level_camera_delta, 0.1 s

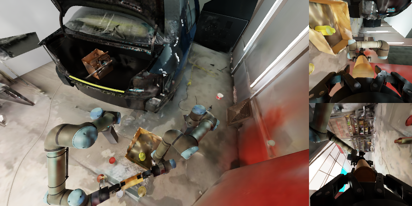R -83 1015 81, -93 -11 -35, -9 99 -9, 61. L -171 1005 45, 91 13 39, 11 -99 9, 87. Camera 1508, 3 77 63, 100 -4 0

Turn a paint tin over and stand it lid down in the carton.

R500500500500500500460 L499499500499500500460
